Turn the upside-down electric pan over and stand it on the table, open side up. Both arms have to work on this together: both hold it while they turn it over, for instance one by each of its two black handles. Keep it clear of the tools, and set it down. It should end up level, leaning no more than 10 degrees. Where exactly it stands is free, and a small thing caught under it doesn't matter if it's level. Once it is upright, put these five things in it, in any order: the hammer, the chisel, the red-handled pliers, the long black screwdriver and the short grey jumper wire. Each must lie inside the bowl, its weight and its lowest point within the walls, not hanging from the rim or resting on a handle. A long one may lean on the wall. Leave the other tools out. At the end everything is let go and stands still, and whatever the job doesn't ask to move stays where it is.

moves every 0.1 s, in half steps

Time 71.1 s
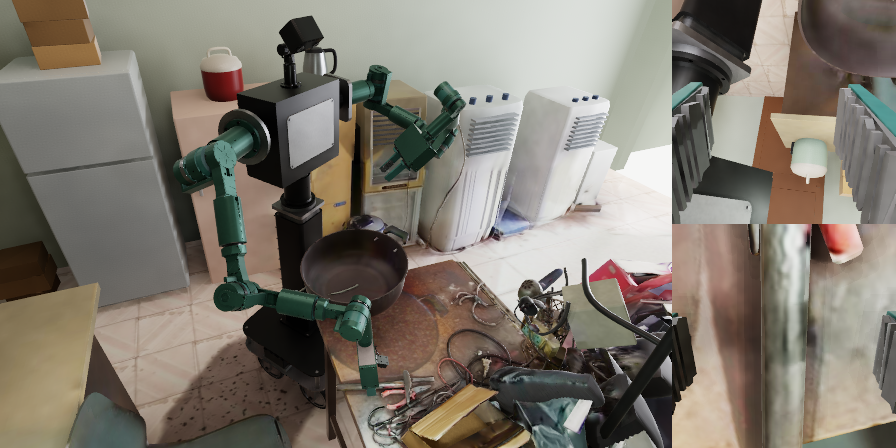C534 R521746422513599501503501400066e442670431 L538653554431572496519512403045e601640611 E500552

R503506500500500500478
R503510500500500500478
R502510499500500500487
R502510499
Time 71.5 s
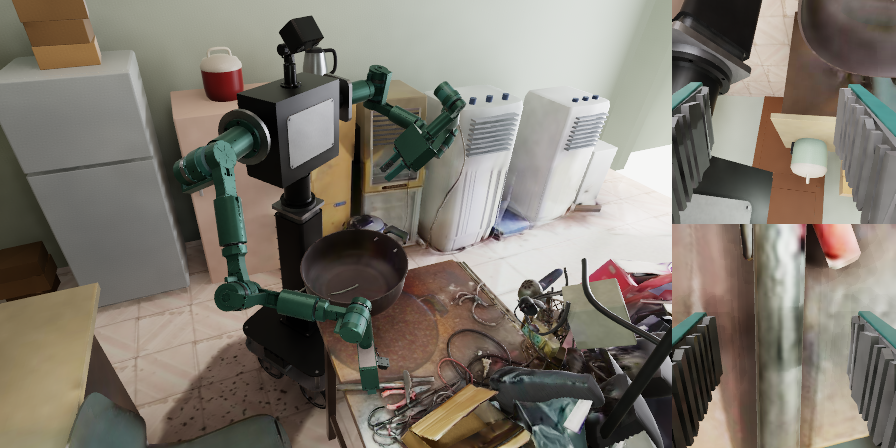C534 R521748422513599501502500400046e442671431 L538653554431572496519512403045e601640611 E500552

R502508499
R500508500
R501510502
R503510500
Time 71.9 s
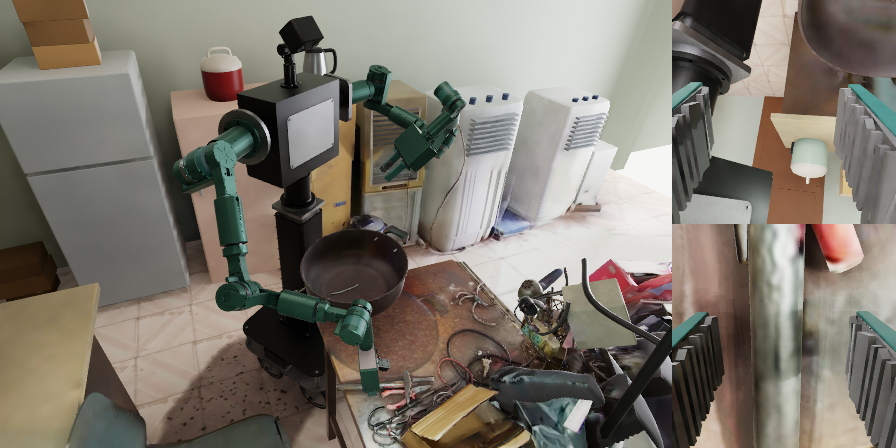C534 R521749421513599501502500400045e443671432 L538653554431572496519512403045e601640611 E500552

R502510499
R500510500
R503508500
R502508499
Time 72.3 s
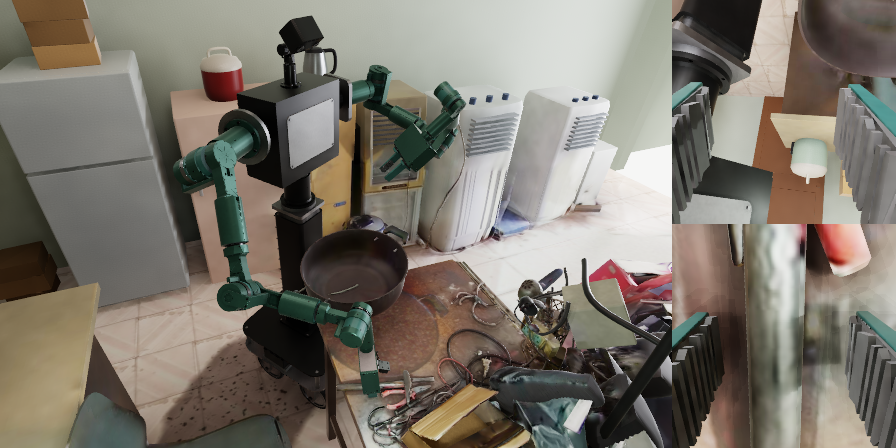C534 R522751421513599501502501400045e443671432 L538653554431572496519512403045e601640611 E500552

R502508499
R500504500
hold
hold
hold
